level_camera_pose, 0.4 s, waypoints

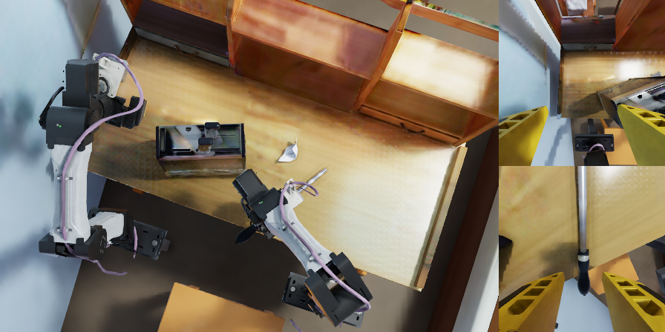R 44 1447 130, 0 100 0, 62 0 -78, 50. L -286 1181 366, 14 87 47, 95 1 -31, 94. Camera 1507, 0 98 18, 100 0 0
R511862283500600500562500422050 L428795342514587547595501469094

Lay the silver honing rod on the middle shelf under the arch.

R511873282500600500562500421050
